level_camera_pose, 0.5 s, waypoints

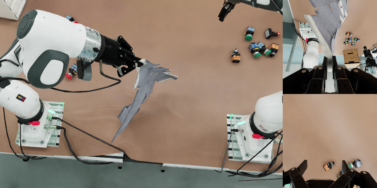R 410 962 762, 1 100 0, 63 0 78, 89. L -2 701 368, 70 70 10, -13 0 99, 11. Camera 1217, 1 94 35, 100 -1 0
R602741440501600500563500578089 L500675342570570510487500599011

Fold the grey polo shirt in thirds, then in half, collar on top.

L512688353573568505491503600000
